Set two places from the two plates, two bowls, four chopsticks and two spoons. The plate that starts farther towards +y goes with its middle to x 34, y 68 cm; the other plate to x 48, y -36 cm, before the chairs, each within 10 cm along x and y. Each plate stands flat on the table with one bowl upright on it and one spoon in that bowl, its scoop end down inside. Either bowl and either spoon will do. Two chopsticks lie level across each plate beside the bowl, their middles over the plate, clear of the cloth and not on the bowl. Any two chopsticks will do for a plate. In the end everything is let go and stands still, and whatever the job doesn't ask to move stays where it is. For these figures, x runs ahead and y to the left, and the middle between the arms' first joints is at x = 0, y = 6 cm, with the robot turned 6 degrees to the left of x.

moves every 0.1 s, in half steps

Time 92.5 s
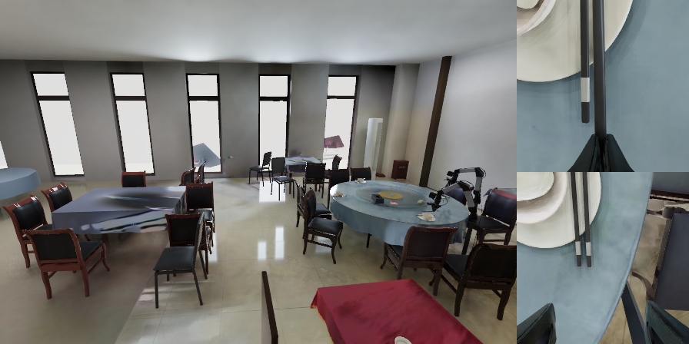C515 R999786999499599517599499516059 L999814939472595489499511599006

L378472508510506510495
L422500510508508509495
L450526513508508509495
L466532517511506509495
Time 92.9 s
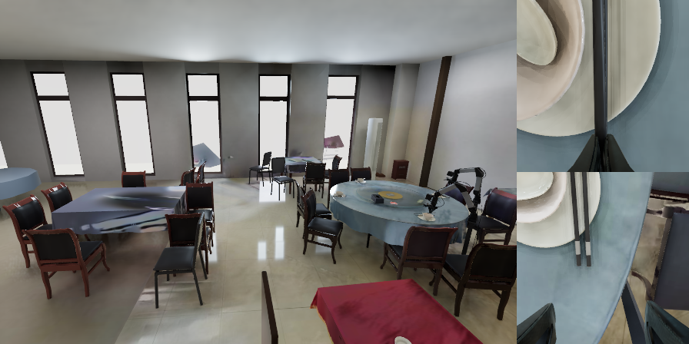C515 R999786999499599517599499516059 L999819935474596487501513599006

L469530520513504513495
L469506525514502514495
L466488528514502514495
L473484527513502510495
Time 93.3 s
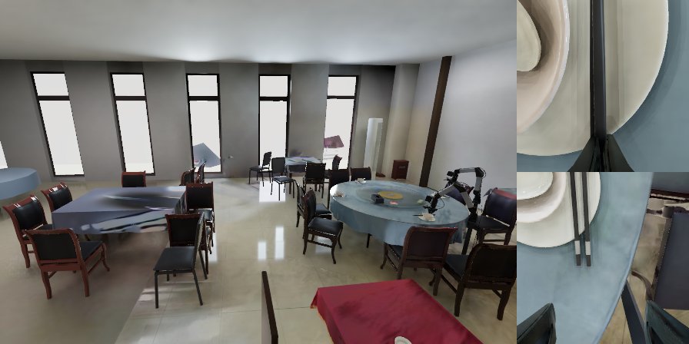C515 R999786999499599517599499516059 L999824935473596489502512599006

L476482524513502510495
L477482523511500509495
L479480521511500509495
L479480518508500509495
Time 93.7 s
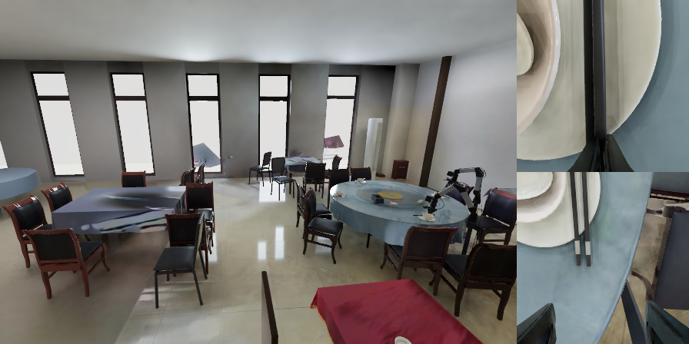C515 R999786999499599517599499516059 L999824936472596491502510599006

L480480517508500509495
L482480515506500509495
L484480513504500507495
L487482510503500506495
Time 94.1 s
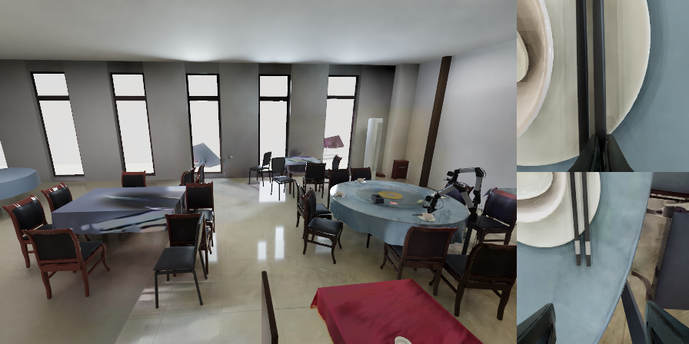C515 R999786999499599517599499516059 L999823938471595493502508600006

L490486507
L494490503
L499492501
L500492500
L499492499
L499492499
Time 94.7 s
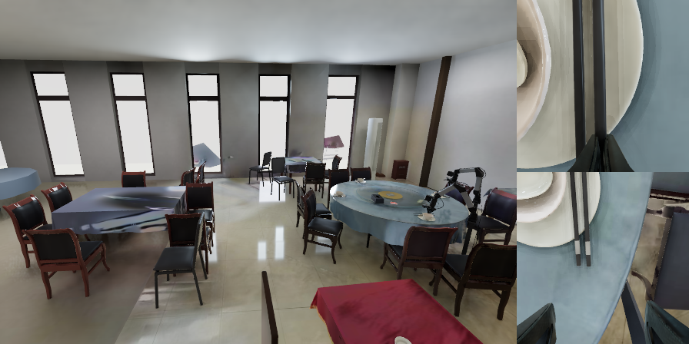C515 R999786999499599517599499516059 L999822938470595493502508600006

L499494499
L499496499
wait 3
L501510499
L500520500
L501526501
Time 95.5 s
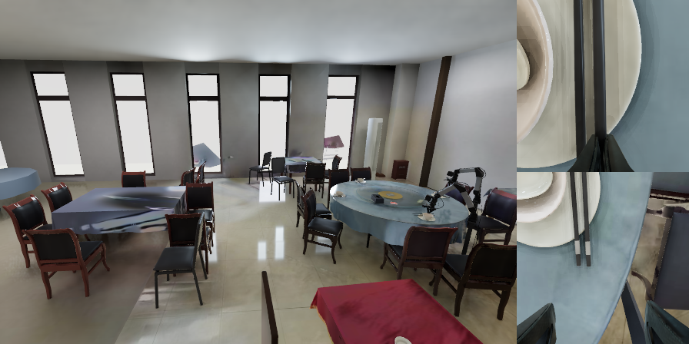C515 R999786999499599517599499516059 L999822938469595494502507600006

L500534500
L503534497
L506536494
L510536493
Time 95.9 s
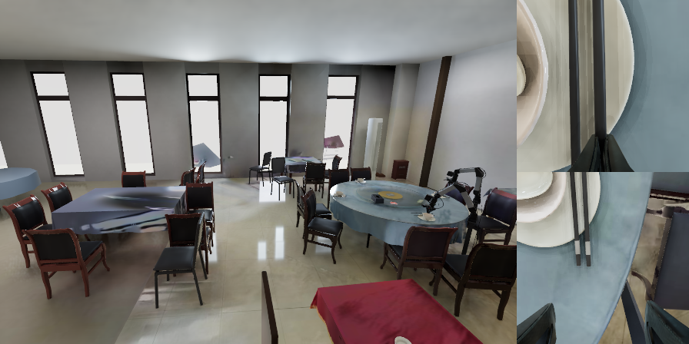C515 R999786999499599517599499516059 L999821939467594495502506600006

L511536492497500494495
L513538490496500493514
L513538490496500493510
L516536490496500493507
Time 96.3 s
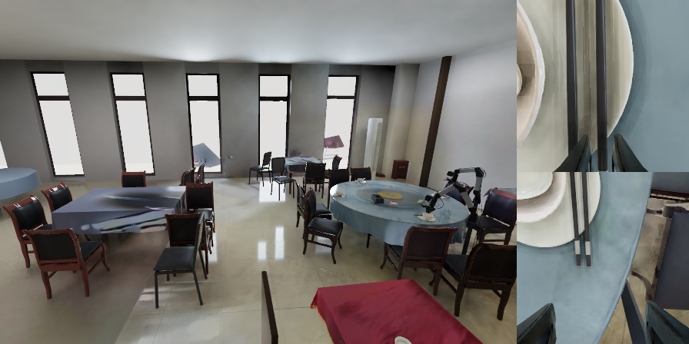C515 R999786999499599517599499516059 L999823939467594495502506600016

L516530490496500493500
L509514494
hold
L500478503
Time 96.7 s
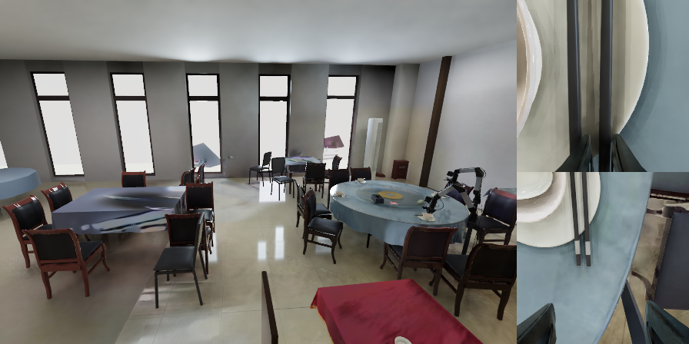C515 R999786999499599517599499516059 L999826938469595493502508600015

L500460506
L501418507
L499376510
L508332503504498504540
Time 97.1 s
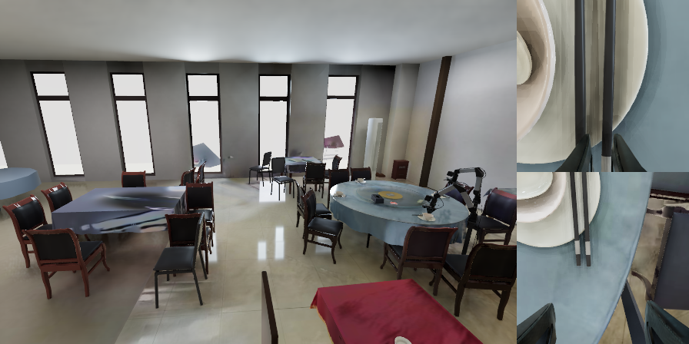C515 R999786999499599517599498516059 L999819938471595492502509600024

L525308492506498506540
L547318476503498503528
L557336469499500499507
L552378470
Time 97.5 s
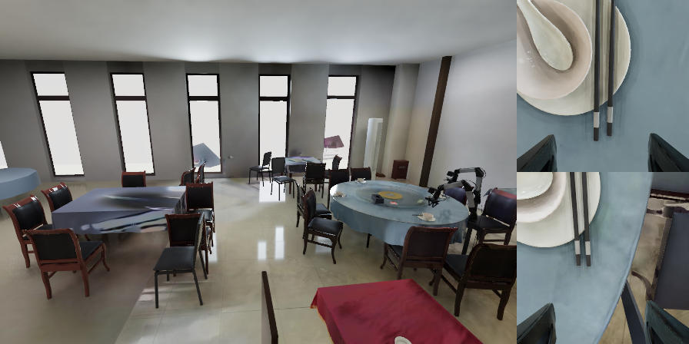C515 R999786999499599517599498516059 L999794936467594495502506600060

L544408473496498496500
L533442479
L523460486
L511466494
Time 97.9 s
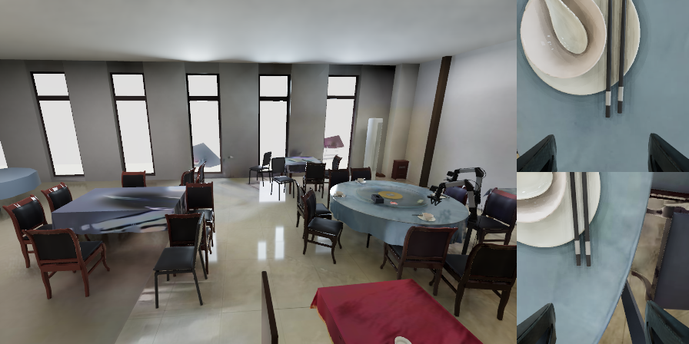C515 R999786999499599517599498516059 L999789934471595492502509600060

L506464500
L504464501503498506500
L503464503504500507500
L500466503504500507500
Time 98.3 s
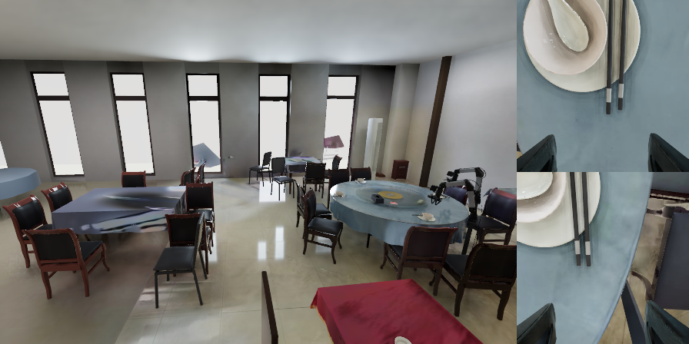C515 R999786999499599517599498516059 L999787934470595492502509600060

L500474500
L500488500
hold
L500506500
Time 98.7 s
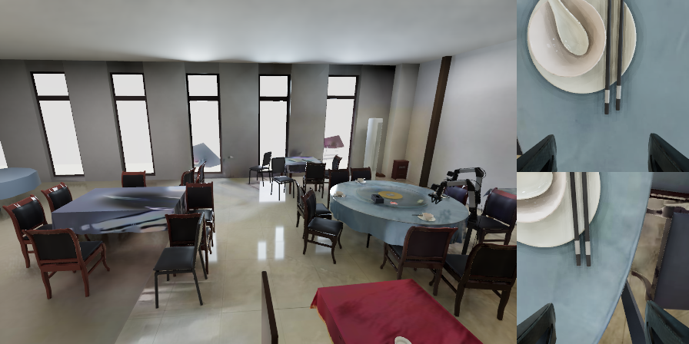C515 R999786999499599517599498516059 L999784934468595493501507600060

L500506500
L500506500
L500506500
L500506500
L500506500
L500506500
L500506500
L500506500
L500506500
L500506500
L500506500
L500506500
L500504500
L500504500
L500504500
L500504500
L500504500
hold
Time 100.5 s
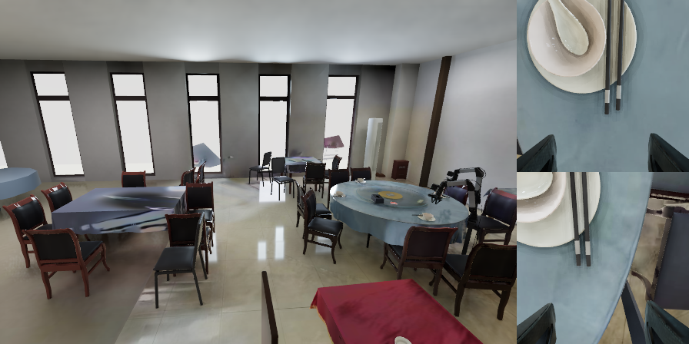C515 R999786999499599517599498516059 L999784934468595493501507600060

done
